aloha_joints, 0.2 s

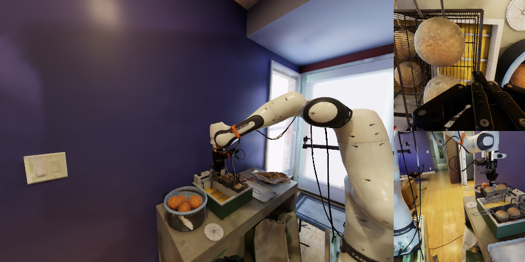R joints 9 14 -4 -107 -5 120 16, 611 42 247, -1 -8 -100, 12 99 -8, 3. Camera 135 714 637, 70 -70 -12, -71 -71 -1
[0.155, 0.238, -0.064, -1.864, -0.084, 2.092, 0.272, 0.04]

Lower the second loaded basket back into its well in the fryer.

[0.206, 0.367, -0.057, -1.720, -0.134, 2.051, 0.387, 0.00]
